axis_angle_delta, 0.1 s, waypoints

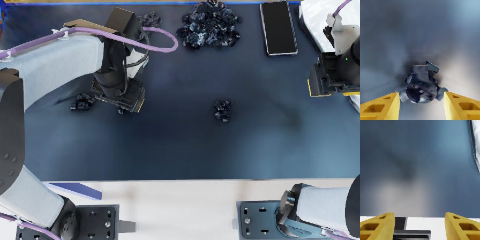R 232 -304 144, 0 -1 -100, 1 -100 1, 45. L 269 117 30, 0 0 -100, -39 -92 0, 37. Camera -12 -23 701, 33 2 -95, -2 -100 -3

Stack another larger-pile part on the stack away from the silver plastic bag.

right position: 0.0 0.0 0.0; rotation: 0.14 0.09 -0.99 0.6; gripper: 4.5
left position: 0.0 2.0 3.0; rotation: 0.02 0.03 -1.00 6.2; gripper: 3.6
